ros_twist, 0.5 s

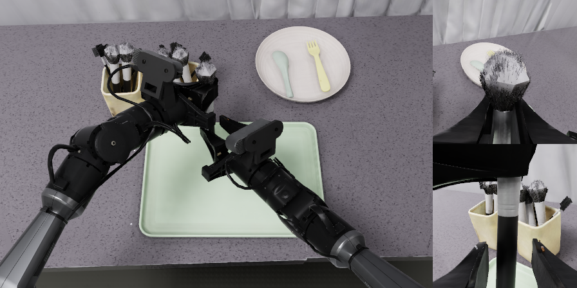R 402 9 183, 77 62 -16, 59 -78 -20, 36. L 441 24 245, 68 -63 -37, -57 -78 26, 18. Camera 8 -2 857, 47 1 -88, 1 -100 -1

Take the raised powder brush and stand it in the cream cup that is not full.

right_twist: {linear: {x: 0.018, y: -0.150, z: 0.024}, angular: {x: -0.01, y: 0.00, z: -0.27}}
right_gripper: {position: 0.036}
left_twist: {linear: {x: 0.078, y: 0.193, z: 0.089}, angular: {x: 0.20, y: -0.34, z: -0.27}}
left_gripper: {position: 0.000}
